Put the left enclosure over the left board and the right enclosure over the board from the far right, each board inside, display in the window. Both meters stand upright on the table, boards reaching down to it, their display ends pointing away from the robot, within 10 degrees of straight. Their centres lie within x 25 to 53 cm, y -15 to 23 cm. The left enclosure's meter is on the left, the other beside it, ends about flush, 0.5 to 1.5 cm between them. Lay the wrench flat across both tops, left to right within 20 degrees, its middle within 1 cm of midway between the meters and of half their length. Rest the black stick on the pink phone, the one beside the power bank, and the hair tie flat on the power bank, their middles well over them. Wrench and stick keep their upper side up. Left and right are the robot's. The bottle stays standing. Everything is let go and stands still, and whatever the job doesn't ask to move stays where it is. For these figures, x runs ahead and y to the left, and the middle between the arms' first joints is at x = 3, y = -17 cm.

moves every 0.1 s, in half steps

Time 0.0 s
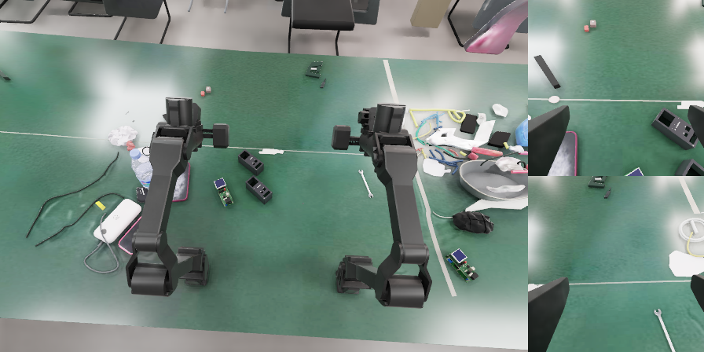C561 R571661376505563578600500494087 L457664381505566575600499495086

L502506501494498498500
L510524502480494490500
L518544503464486482500
L525562501449478476500
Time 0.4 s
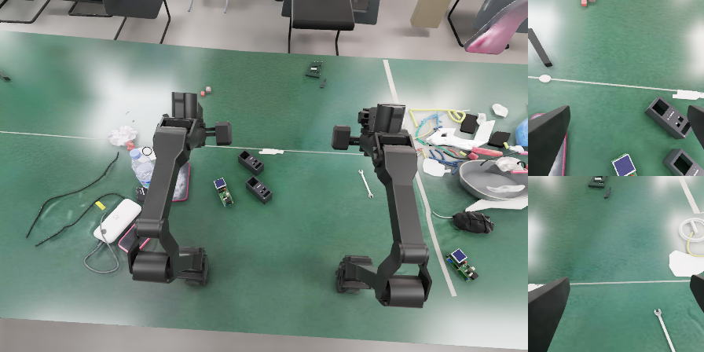C561 R571661376505563577600500494086 L459670381505577563599490503086

L530572495440470477500
L529572486436466481500
L530564479436464488500
L526552478443468493500
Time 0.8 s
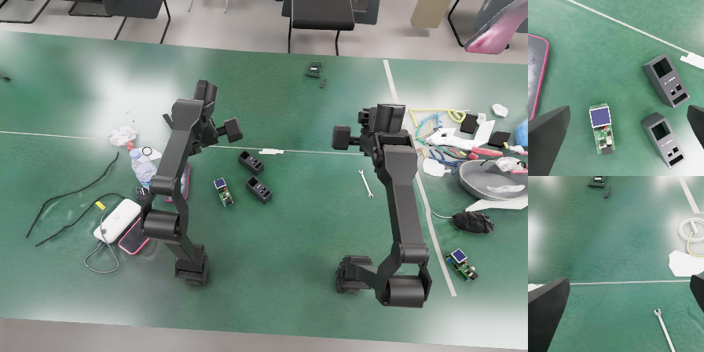C561 R571661376505563577600500494086 L465683378504596526594487532086

L519540479456474498500
L512522485474484501500
L504508495489492500500
hold
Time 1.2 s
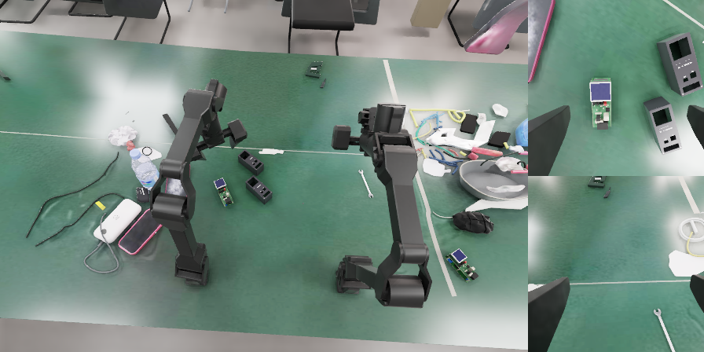C561 R571661376505563577600500494086 L467687375502599511590494544086

hold
hold
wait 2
L505506504499498502500
L516520519500490504500
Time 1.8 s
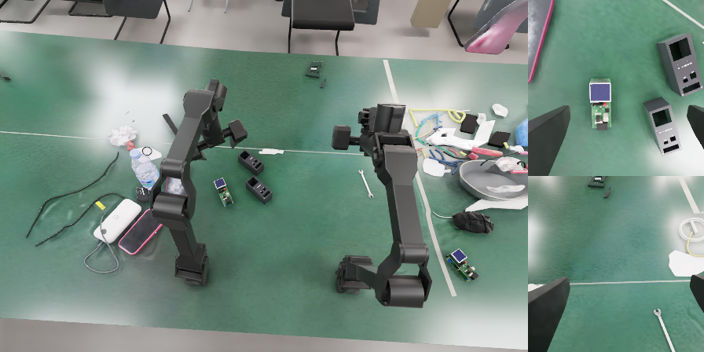C561 R571661376505563577600500494086 L468688376501599510589494544086

L534536535502482507500
L547554549503472510500
L561566552506468511500
L568574552508466512500
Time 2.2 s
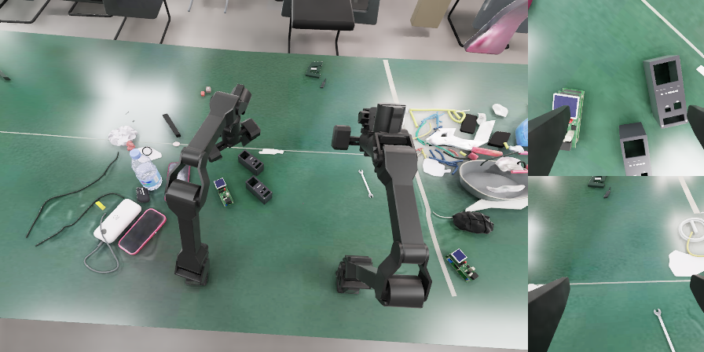C561 R571661376505563577600500494086 L478699385491599513580499560086

L570574545511468511500
L566568534512470509500
L554554526510476506500
L535532514507486505500
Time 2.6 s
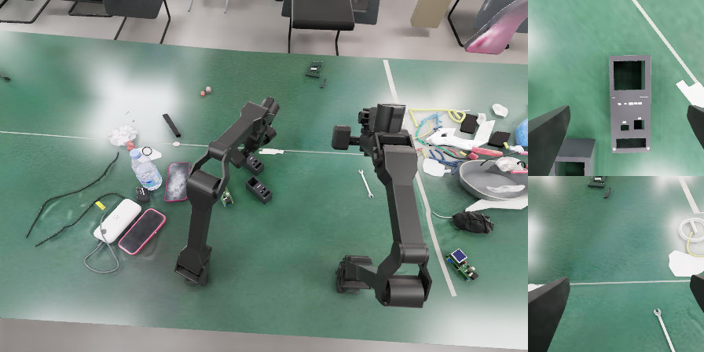C561 R571661376505563577600500494086 L490712391482597517568500574086

L512512507504494501500
hold
hold
hold
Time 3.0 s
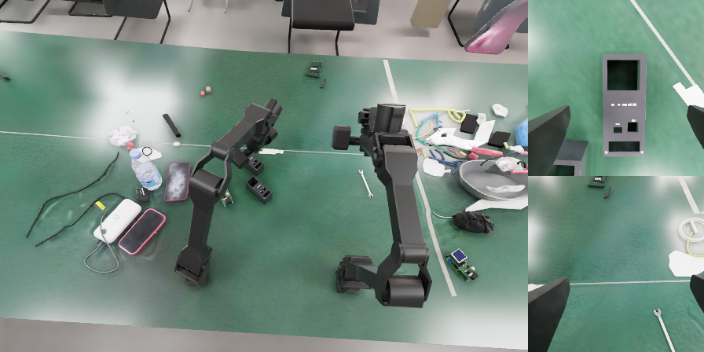C561 R571661376505563577600500494086 L490713392481597518567499575086

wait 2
L500522500
L502560501
L499572502
L497542501
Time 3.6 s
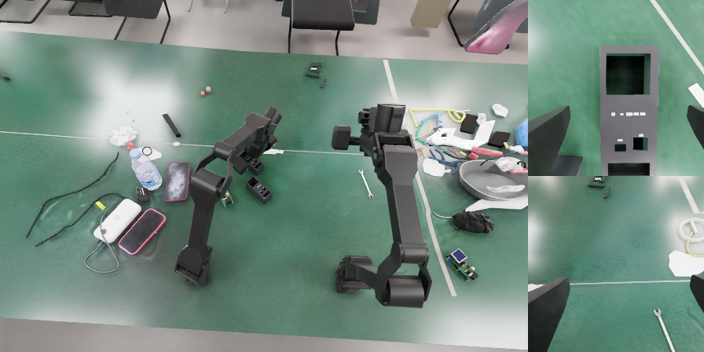C561 R571661376505563577600500494086 L490723391481597518567500575086

L499508502
hold
hold
hold
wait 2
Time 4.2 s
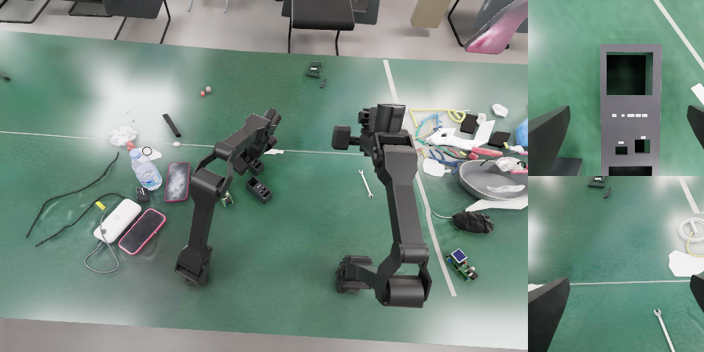C561 R571661376505563577600500494086 L490723391481597518567499575086

L500502500499500502460
L500502500499500502460
L499500502500500500460
L497502501500500500482
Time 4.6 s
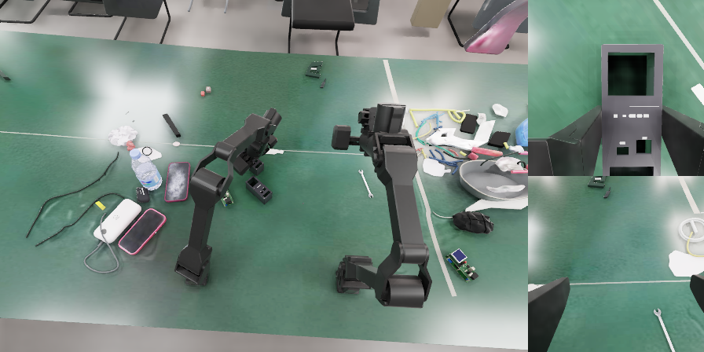C561 R571661376505563577600500494086 L490723392481596518567500575037

L500500500500500500495
L503502499500500500495
L500500500500500500495
L500500500500500500505
L498482499
L500464500
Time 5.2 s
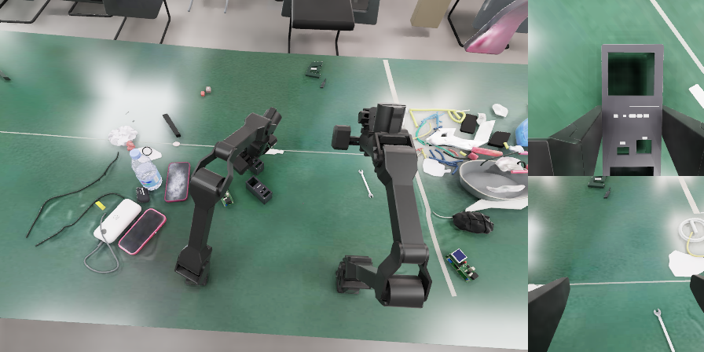C561 R571661377505563578600500494086 L490721392481596518567499575037

L494434489500514500500
L486414482501526503500
L490442487499520502500
L497482497500506500500
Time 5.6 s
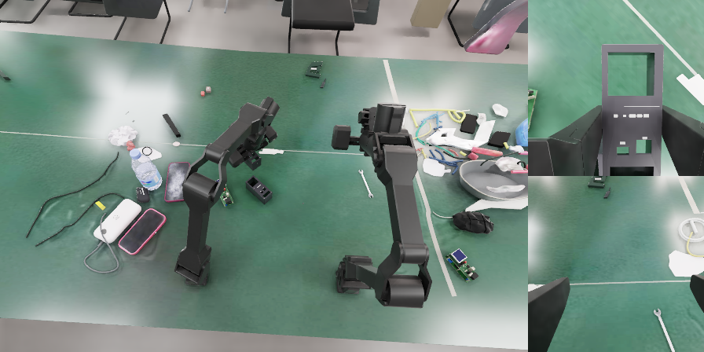C561 R571661377505563578600500494086 L488709389482596520575500566037

hold
hold
hold
hold
L495500496
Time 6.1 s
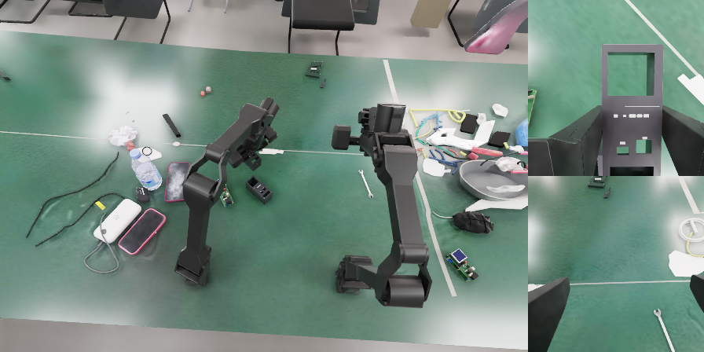C561 R571661377505563578600500494086 L488710389482597519575500566037

L486496486500504500500
L473490470500510500500
L461490457498514499500
L453492445498516499500
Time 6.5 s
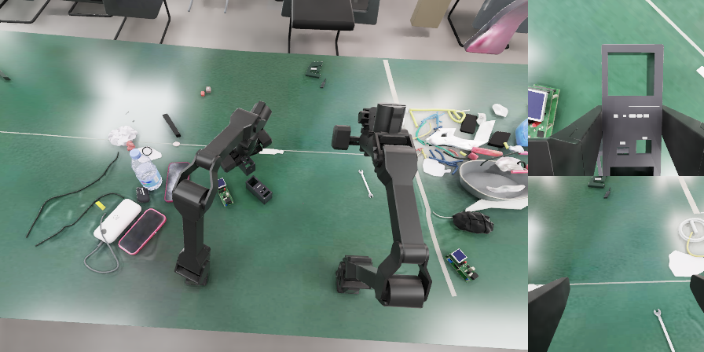C561 R571661377505563578600500494086 L482708382484597519579501561037

L448498436500518500500
L448502430500520500500
L450510431501520498500
L456514431500518500500
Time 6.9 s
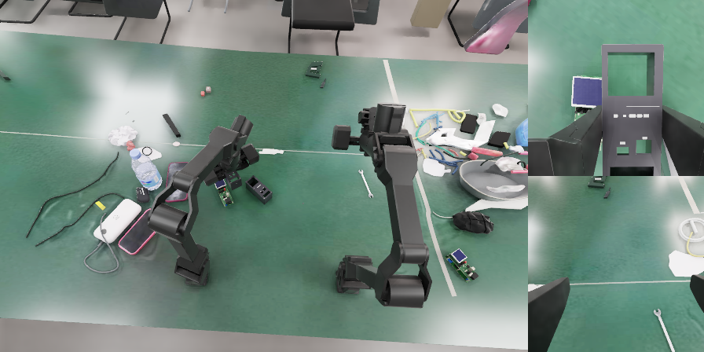C561 R571661377505563578600500494086 L472708369488597521587500550037

L463514440500516500500
L473514453500512500500
L485510473501506498500
L495504490
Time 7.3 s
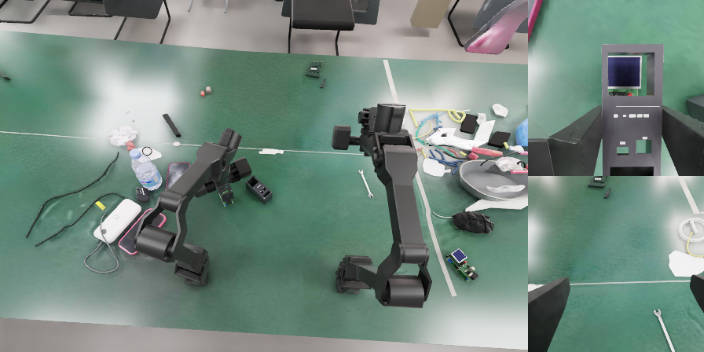C561 R571661377505563578600500494086 L467711361490597522590499544037

hold
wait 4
L500502500
L497506501
L497508501
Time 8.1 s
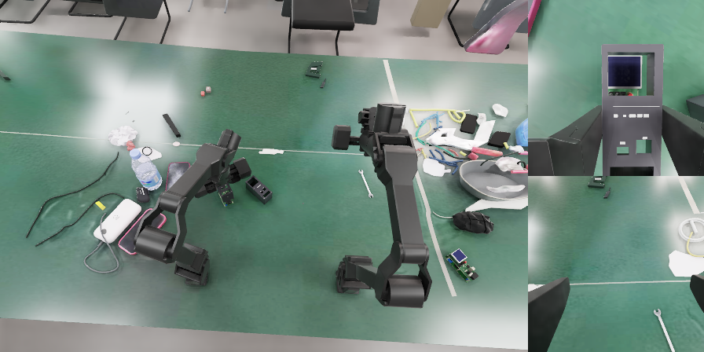C561 R571661377505563577600500494086 L467711361491597522590499544037

L496508500
L498508499
L498510499
L500510500
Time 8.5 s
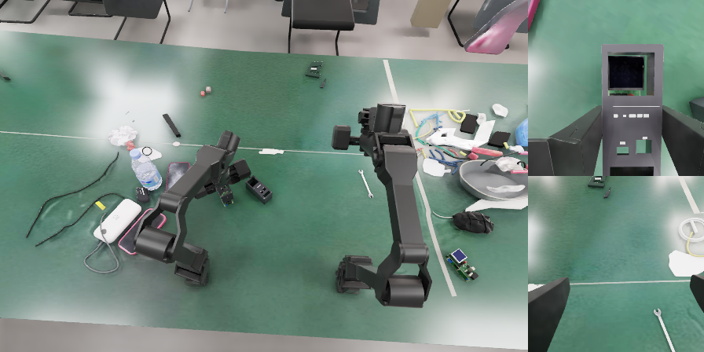C561 R571661377505563577600500494086 L467713361491597522590498544037

L500510500
L500510500
L498512499
L500512500
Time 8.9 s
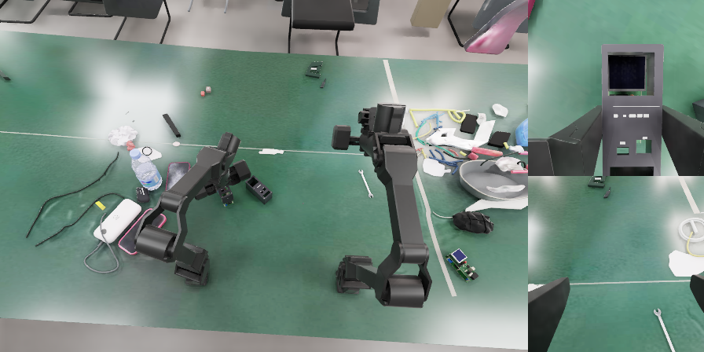C561 R571661377505563577600500494086 L467715361491597522590498544037

L500510500
L500510500
L498510499
L501510498
